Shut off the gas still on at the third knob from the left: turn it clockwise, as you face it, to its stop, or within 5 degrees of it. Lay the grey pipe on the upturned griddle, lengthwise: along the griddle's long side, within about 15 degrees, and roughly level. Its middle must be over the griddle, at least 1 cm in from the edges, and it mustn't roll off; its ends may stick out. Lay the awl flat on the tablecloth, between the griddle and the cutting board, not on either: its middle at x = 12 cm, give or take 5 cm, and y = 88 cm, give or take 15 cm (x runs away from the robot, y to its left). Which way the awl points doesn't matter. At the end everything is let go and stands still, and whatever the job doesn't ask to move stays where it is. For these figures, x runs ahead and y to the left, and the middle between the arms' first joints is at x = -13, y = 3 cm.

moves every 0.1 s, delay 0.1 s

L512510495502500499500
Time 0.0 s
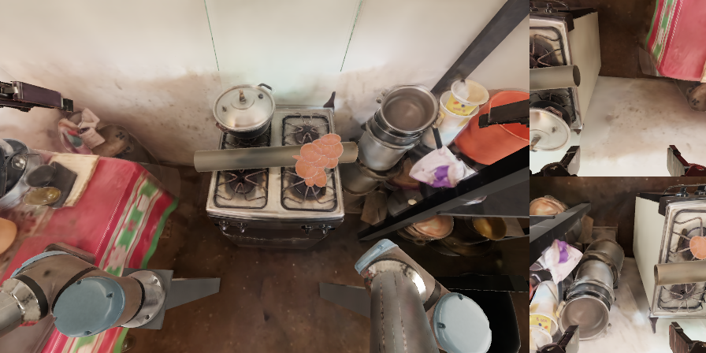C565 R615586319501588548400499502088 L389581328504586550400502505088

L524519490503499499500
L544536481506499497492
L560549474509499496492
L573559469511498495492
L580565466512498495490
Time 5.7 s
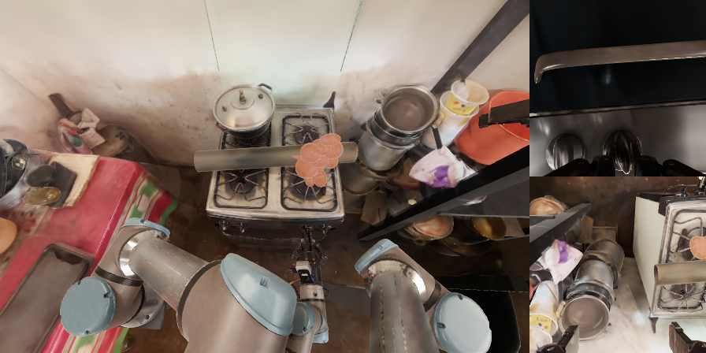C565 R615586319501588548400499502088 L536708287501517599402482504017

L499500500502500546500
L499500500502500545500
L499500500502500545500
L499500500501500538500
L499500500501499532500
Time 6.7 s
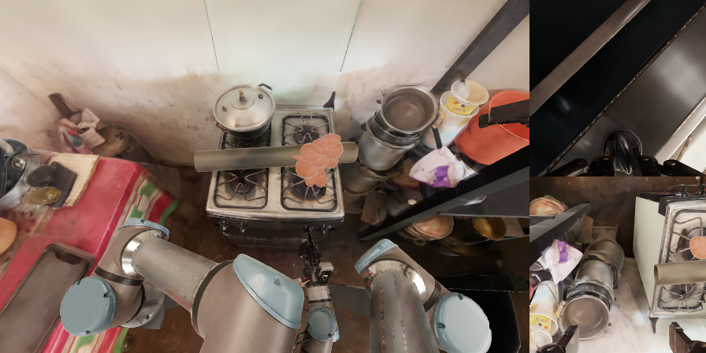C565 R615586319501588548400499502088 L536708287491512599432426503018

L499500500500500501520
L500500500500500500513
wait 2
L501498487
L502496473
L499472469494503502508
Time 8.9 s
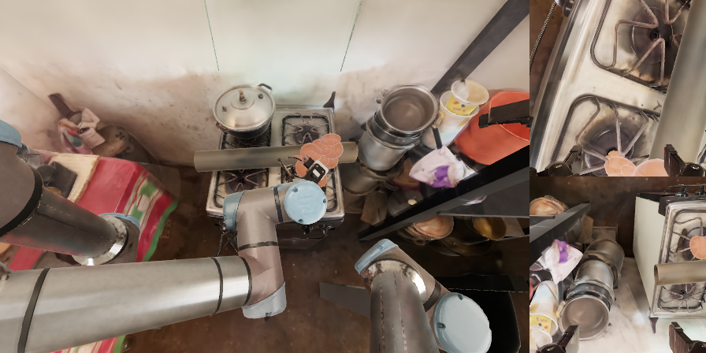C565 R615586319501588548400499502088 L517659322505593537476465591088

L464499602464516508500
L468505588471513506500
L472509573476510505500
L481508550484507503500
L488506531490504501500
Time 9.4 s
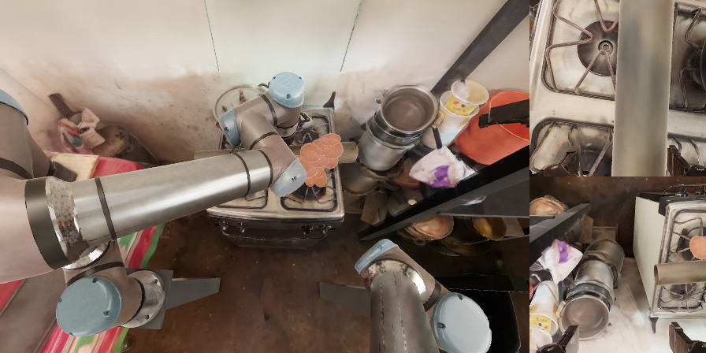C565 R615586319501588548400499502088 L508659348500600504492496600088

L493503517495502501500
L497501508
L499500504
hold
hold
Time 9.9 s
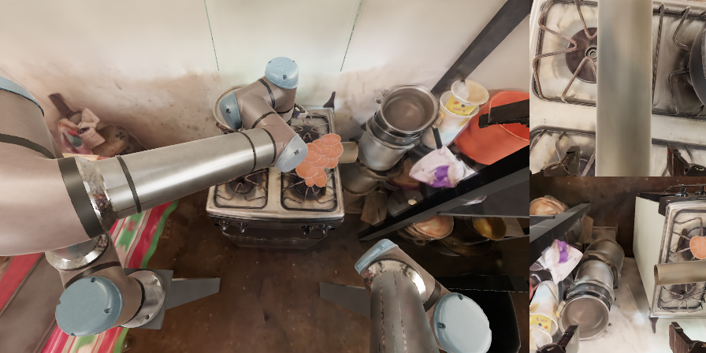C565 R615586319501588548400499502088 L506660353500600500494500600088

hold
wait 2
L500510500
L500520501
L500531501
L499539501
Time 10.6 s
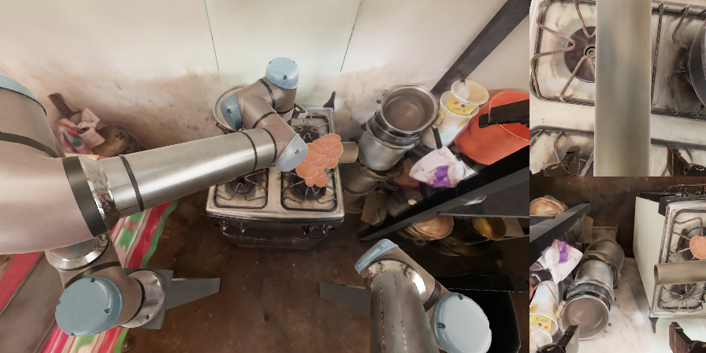C565 R615586319501588548400499502088 L506662353500600500494500600088

L499543501
L499546501
L499544500
L499541500
L499530500
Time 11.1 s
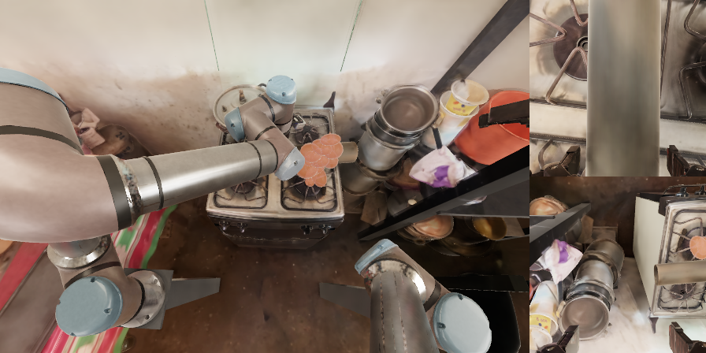C565 R615586319501588548400499502088 L506675353500600500493500600088

L499520500
L499512500500500500460
L499506500500500500460
L499503500500500500460
hold
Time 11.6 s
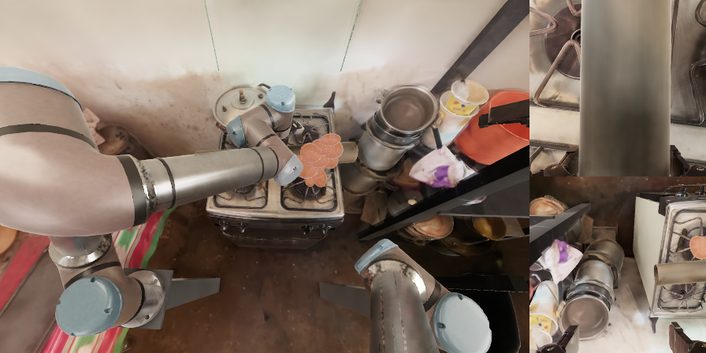C565 R615586319501588548400499502088 L506680353500600500493500600080

L499499500500500500460
L499498499500500500460
L499498499500500500460
L499498499
L499498499
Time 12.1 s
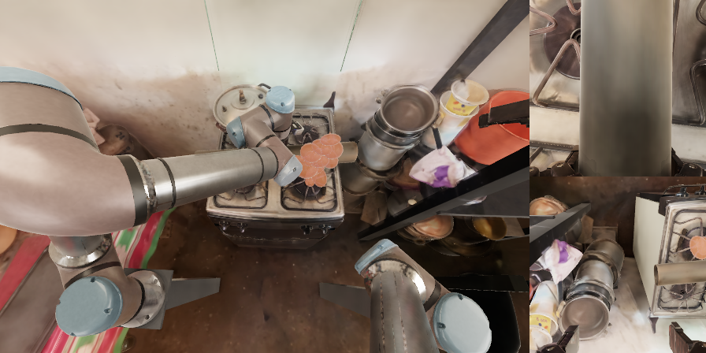C565 R615586319501588548400499502088 L506680353500600500494500600081

L499498499
L499498499
L499498499
L499498499
L499498499
L499498499
L498486496
L497475493
L486463486
L478453481
L456450472500499500490
L437449465
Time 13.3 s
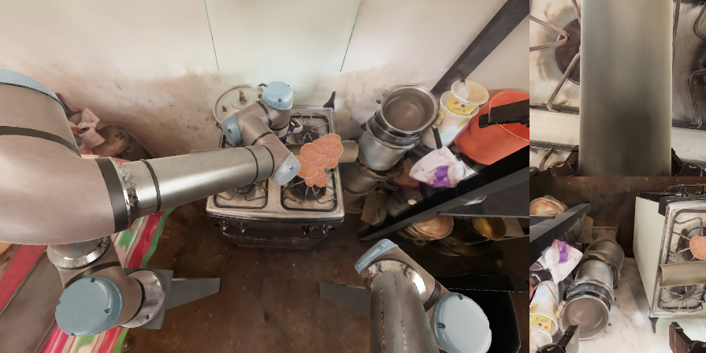C565 R615586319501588548400499502088 L502673350499600500493500600080

L418454465500498500490
L404460466
L394469472500498499490
L388477478
L384484483500498499490
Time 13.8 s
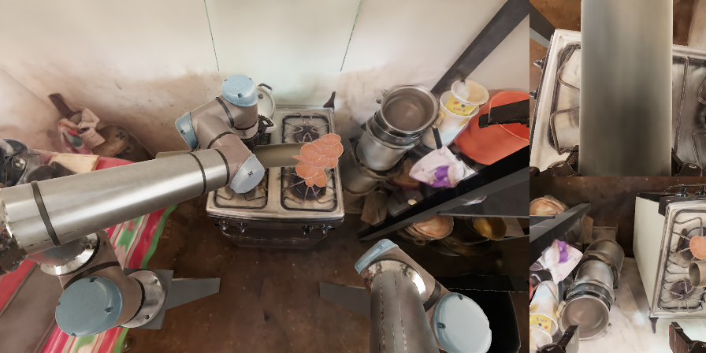C565 R615586319501588548400499502088 L475661340500600500492500600080

L383489487
L382493489500497500490
L382494491
L382495491
L381496490500498500490
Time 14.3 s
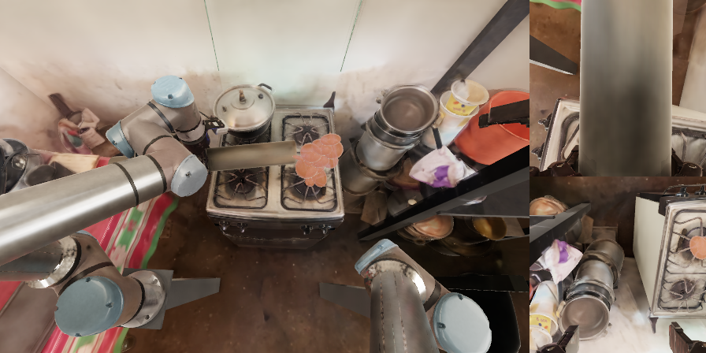C565 R615586319501588548400499502088 L440659337500600500489500599080

L381496489
L381497487500498500490
L382497485500496500490
L382498483500494500490
L383498480501489500490
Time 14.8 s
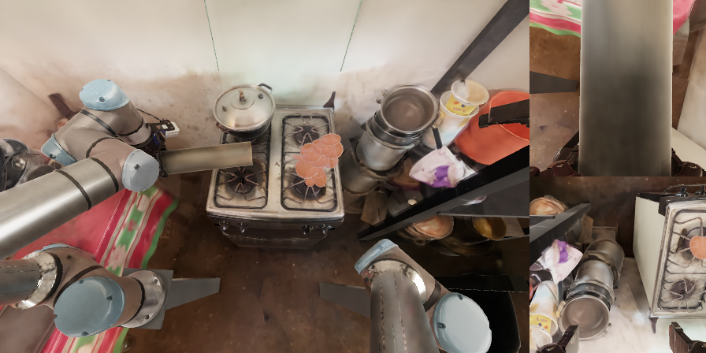C565 R615586319501588548400499502088 L404659334500600499487501599080

L383498478501485500490
L383499476501482500490
L383499475501480500490
L384500473500478500490
L384500471500477500490
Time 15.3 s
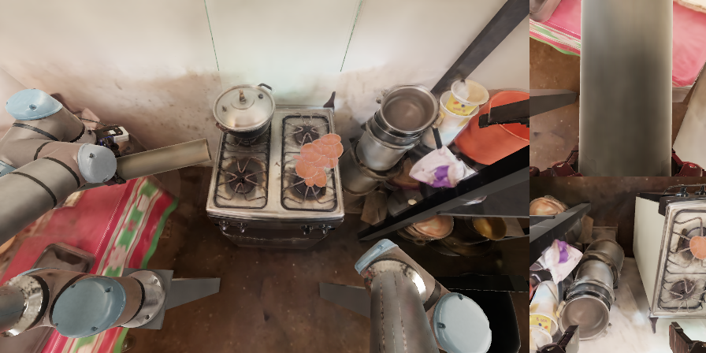C565 R615586319501588548400499502088 L369659327500600500470500595080

L386500466500476500490
L387500462500476500490
L391501453501474500490
L395502446501473500490
L403503434501472500490
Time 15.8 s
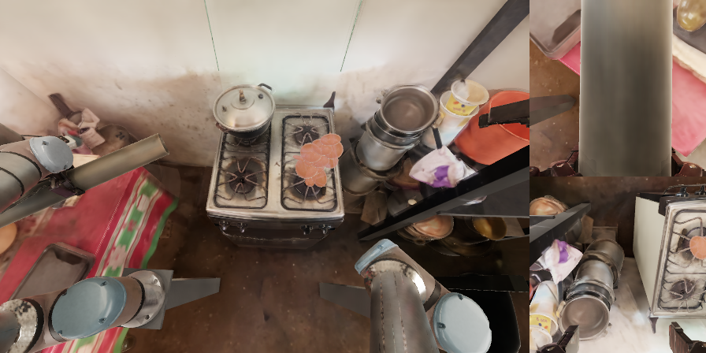C565 R615586319501588548400499502088 L335660316500600499447500585080

L411504424501472500490
L425505412500472500490
L437506403500472500490
L453507395500473500490
L465508389500473500490
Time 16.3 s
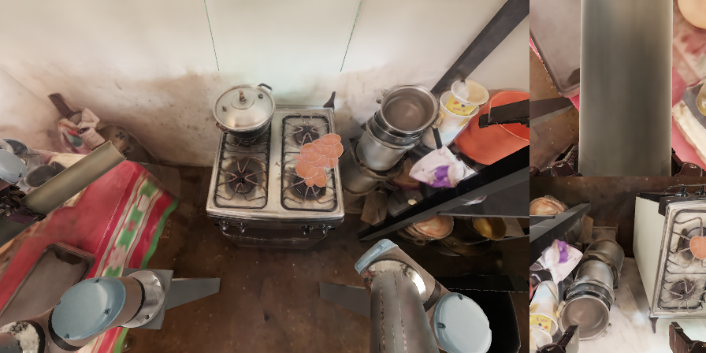C565 R615586319501588548400499502088 L311663291500600499424501565080

L474512387501473500490
L479518386501473500490
L484529389501475500490
L487540393500478500490
L490549403500483500490
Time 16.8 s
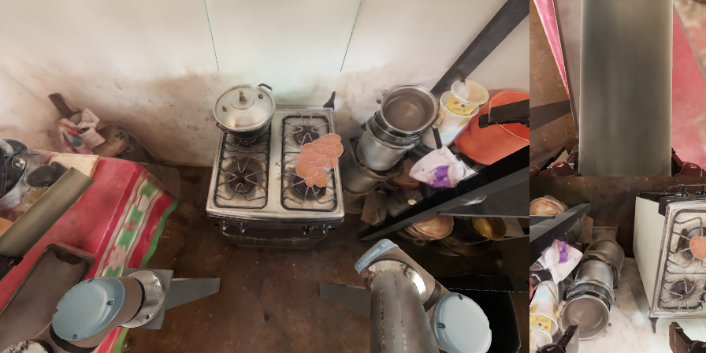C565 R615586319501588548400499502088 L303669257500600500409500542080

L493556413500487500490
L495551431500491501490
L497545447500493501490
L499531466500496501490
L499519480
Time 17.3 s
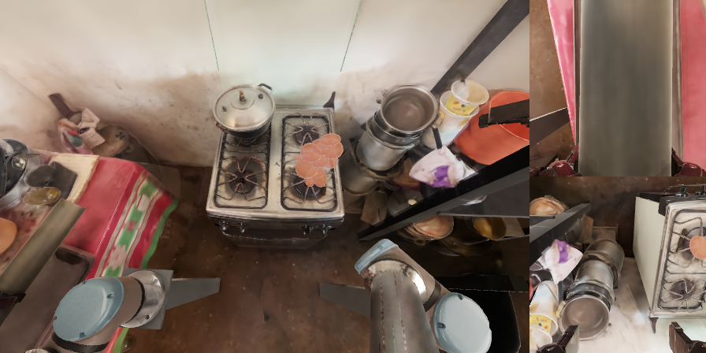C565 R615586319501588548400499502088 L301684234500600500405500532080

L499509489
L499503495
L499500498
hold
hold
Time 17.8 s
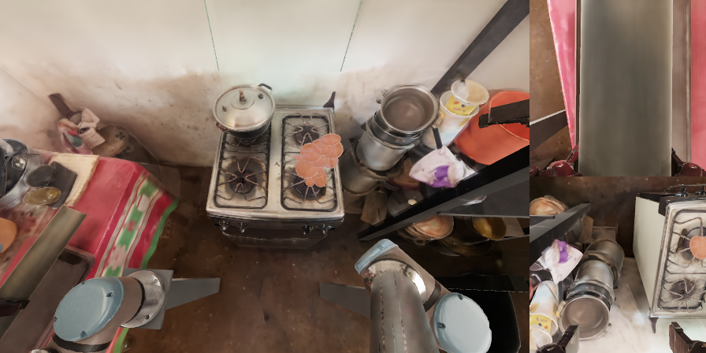C565 R615586319501588548400499502088 L301687232500600500405500531080

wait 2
L500510500
L499520500
L499533501
L501544500
L501542500
L501537500
L502530500
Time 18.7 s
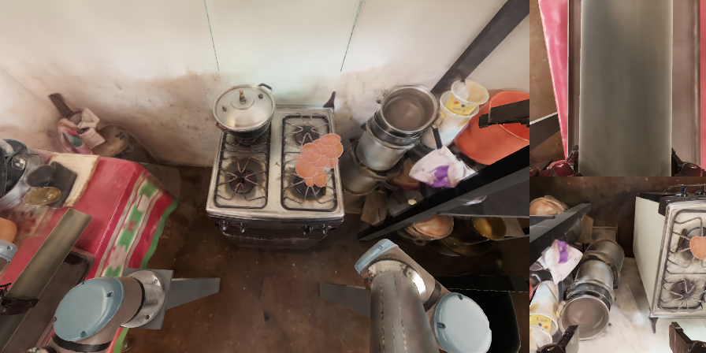C565 R615586319501588548400499502088 L301697232499600500405499531080

L502524500
L502517500
L501511500
L501507500500500499514
L501504500500500499507
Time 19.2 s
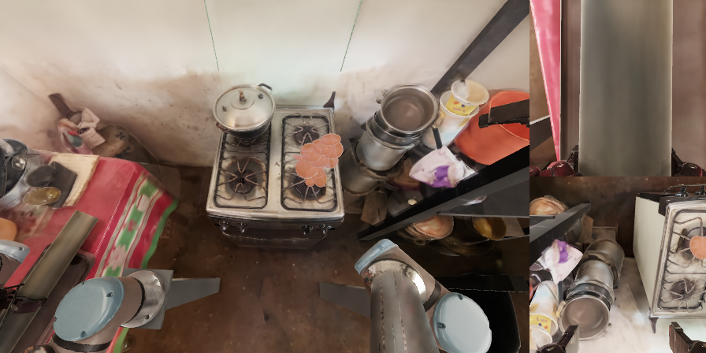C565 R615586319501588548400499502088 L301703232500600500405500531080

L501503500500500499507
L501502500500500500507
L501501500500500500507
hold
hold
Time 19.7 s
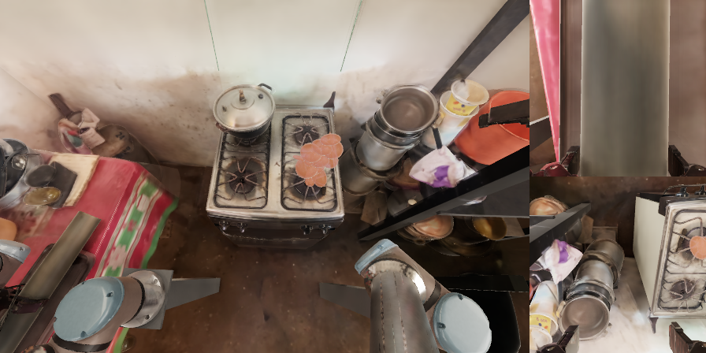C565 R615586319501588548400499502088 L301703232500600500405500531087

L501486500500500500495
L500471500500500500495
L501450503500500500495
L501433507
L509422524
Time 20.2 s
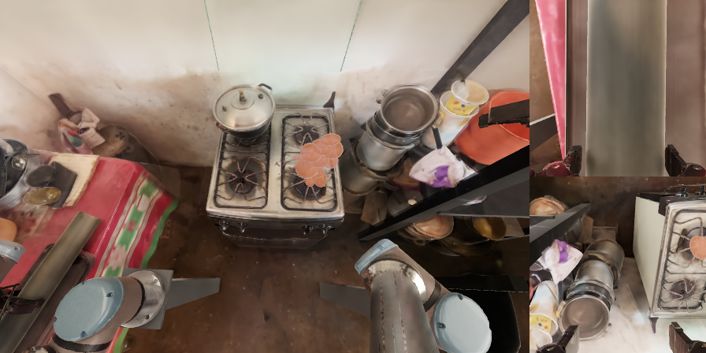C565 R615586319501588548400499502088 L302696232500600500405500531082

L516415540
L533424558502499500500
L547434572503499500500
L560451580505498501494
L570464585506498501494
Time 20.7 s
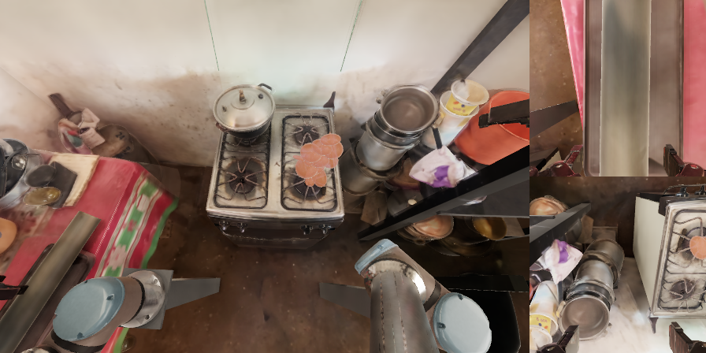C565 R615586319501588548400499502088 L309673247500600502405499530082

L577475586506498501489
L580480587507498500489
L582483587507498500486
L583484586507498500489
L587486583507498500486
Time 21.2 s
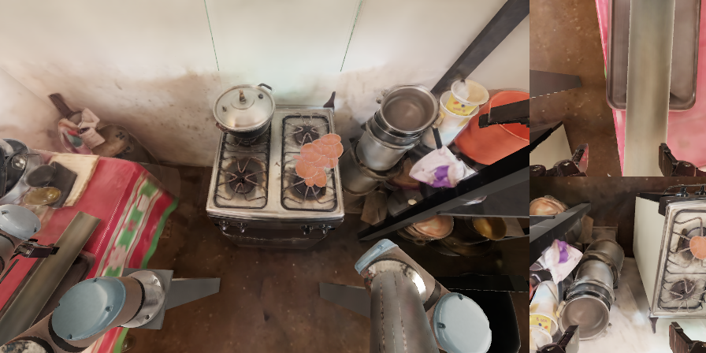C565 R615586319501588548400499502088 L332666274499600508404497528071

L590487580507498500489
L595488573507498501481
L598489568507498501484
L603490561507498501487
L607491555506498501489
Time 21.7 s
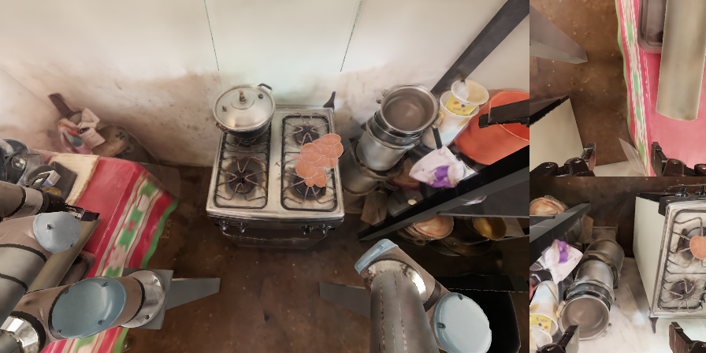C565 R615586319501588548400499502088 L360663298498599515404494526055

L611493547506498500489
L613494541505499500494
L616496534505499500494
L617497528504499500494
L619497522504499500489
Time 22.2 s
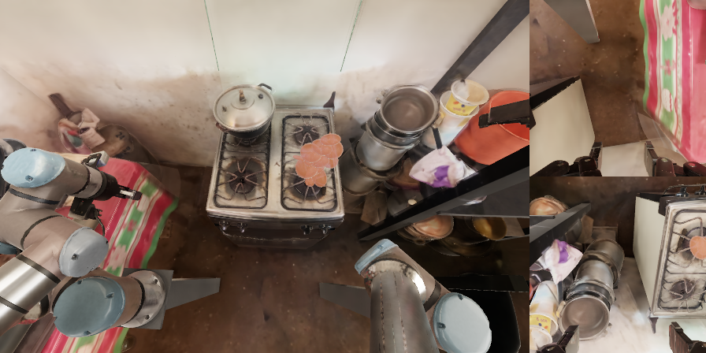C565 R615586319501588548400499502088 L393661312497598520403492524043

L621498518504499500492
L622499513504499500492
L622500509504499500492
L623501505504499500500
L623501503504499500500
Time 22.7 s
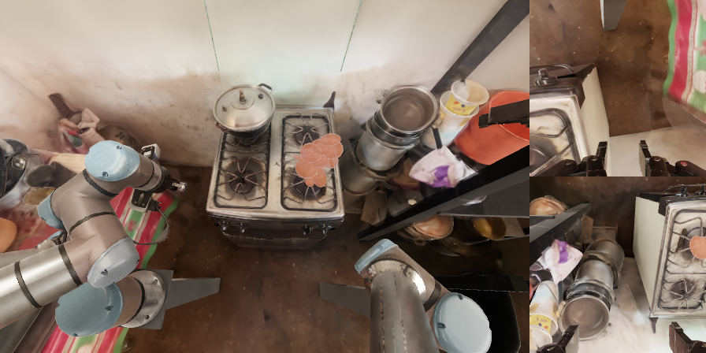C565 R615586319501588548400499502088 L429661317497597524403491523035

L623501502504499500493
L623502501504499500493
L623502501504499500493
L623502501504499500490
L623503501504499500500
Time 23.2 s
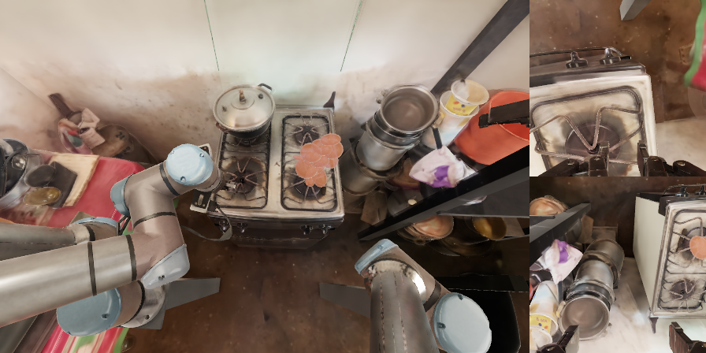C565 R615586319501588548400499502088 L466662318496596527403490521028

L623503501503499500500
L623503501503499500492
L623503501503499500493
L622503502503499501495
L622503502504499501495
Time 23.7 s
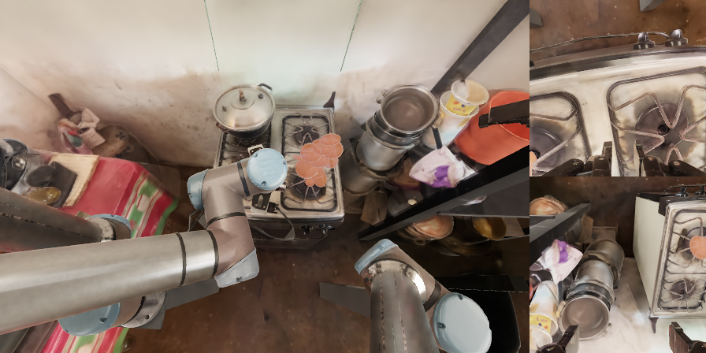C565 R615586319501588548400499502088 L502663319495595530403489520023

L621509502504499501500
L620514501504499500500
L611530500
L603545499
L582549498
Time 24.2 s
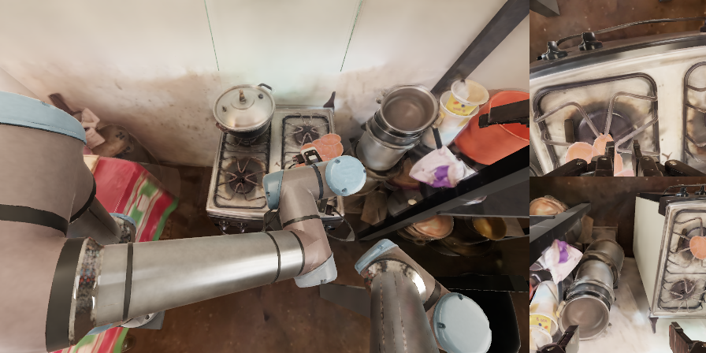C565 R615586319501588548400499502088 L538668319495594534402488519020

L564549498
L542536499
L525523499
L514512500
L507505500
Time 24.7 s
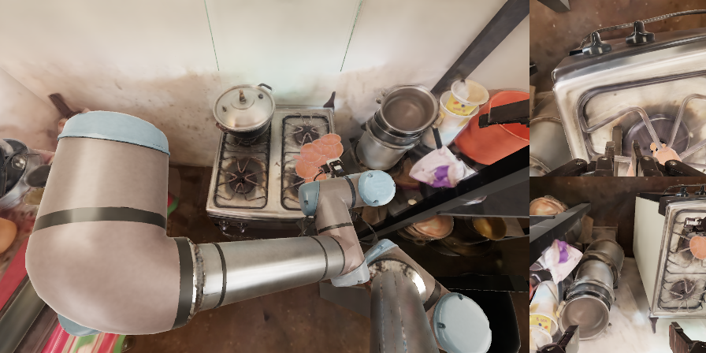C565 R615586319501588548400499502088 L553679319495594534402488518020

L504502500
L502500500
hold
hold
hold
